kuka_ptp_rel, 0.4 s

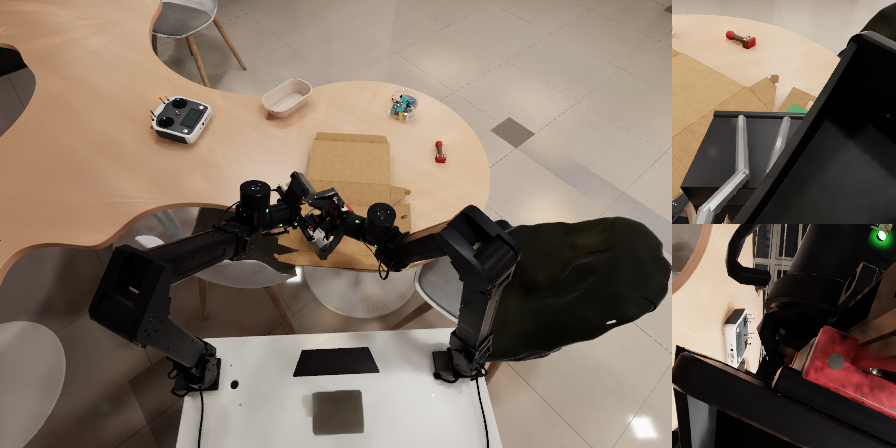R joints 38 105 41 65 -24 -93, 335 48 170, 45 89 0, -1 1 100, 62. L joints -28 88 46 21 33 14, 348 21 163, 43 -84 -34, -89 -46 2, 56. Camera -145 12 875, 53 -3 -85, -5 -100 1

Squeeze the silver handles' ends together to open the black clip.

R: PTP_REL {A1 -0.02, A2 0.00, A3 0.06, A4 0.22, A5 0.07, A6 0.22}
R: GRIP(56.3)
L: PTP_REL {A1 -0.04, A2 0.18, A3 0.27, A4 -0.72, A5 -0.05, A6 0.00}
L: GRIP(50.9)
